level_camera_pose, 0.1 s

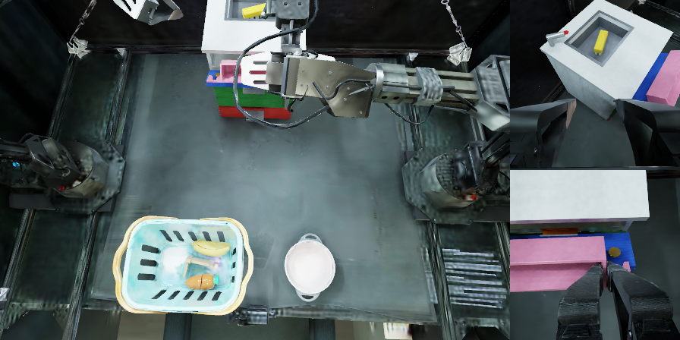R 49 490 377, 2 76 65, 100 0 -3, 3. L -158 418 475, 59 70 39, 55 -1 -83, 42. Camera 777, -1 94 34, 100 1 0
R512623344502576565600500497003 L460604369559570539555499417042

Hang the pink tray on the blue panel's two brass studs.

R513624345503575566600500496000 L460604369560570539555499417041
